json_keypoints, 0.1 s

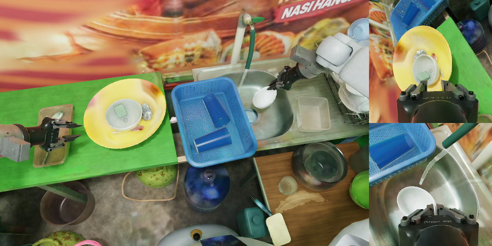R 596 -348 206, 25 32 -92, 90 -42 10, 7. L 457 340 336, 38 -49 -78, -74 34 -58, 30. Camera 103 66 1034, 43 -7 -90, -15 -99 0
{"right": {"points": [566.4, -386.1, 315.6, 584.0, -342.4, 204.4, 608.1, -353.7, 207.0]}, "left": {"points": [411.3, 398.1, 430.0, 438.9, 348.2, 321.5, 476.0, 331.0, 350.3]}}

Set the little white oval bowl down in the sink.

{"right": {"points": [592.9, -388.6, 299.6, 614.0, -346.7, 188.7, 632.0, -355.3, 190.7]}, "left": {"points": [411.1, 397.8, 429.8, 438.5, 348.0, 321.1, 476.0, 330.6, 350.3]}}
